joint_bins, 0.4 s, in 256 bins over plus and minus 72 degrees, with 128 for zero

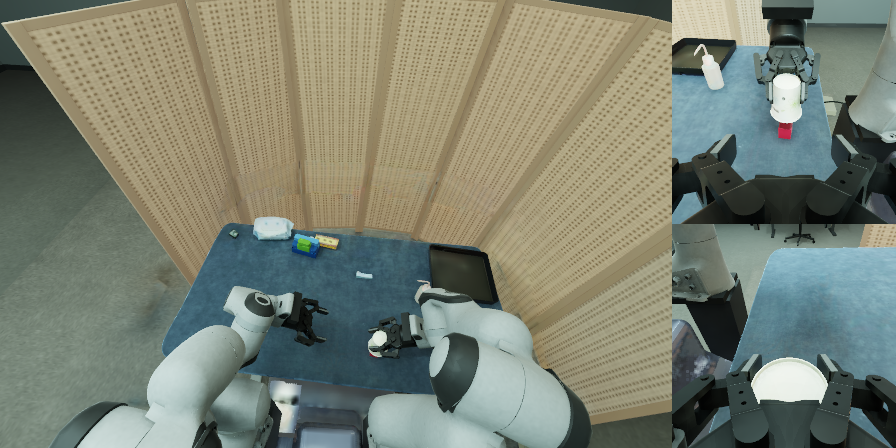R joints 3 -12 -27 -170 54 114 159, 253 -162 146, -1 87 -50, 100 1 0, 51. L joints 1 -35 -16 -175 -86 114 90, 256 10 225, 2 -87 -50, -100 -2 0, 85. Camera -104 -22 1148, 66 2 -75, 7 -100 3

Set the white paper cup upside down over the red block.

128 128 129 128 128 128 128 152 127 128 129 128 128 129 128 254
